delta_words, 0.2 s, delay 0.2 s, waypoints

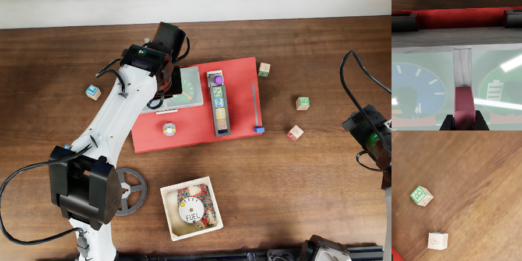R 384 665 254, 20 80 57, 69 29 -66, 88. L -80 740 397, -5 95 32, 99 0 15, 11. Camera 895, 1 93 36, 100 -1 0

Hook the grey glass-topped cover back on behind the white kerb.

R left 1 tipaway 0 open 1 L down 12 near 5 tipaway 9 tipleft 2 close 11
